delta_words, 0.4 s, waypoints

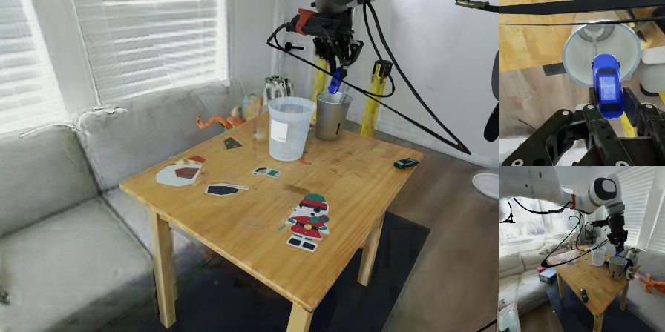R 240 229 866, 23 95 21, -66 0 76, 32. Camera 420, 0 52 85, 100 0 0

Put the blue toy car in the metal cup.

R down 45 near 5 tipaway 0 close 32
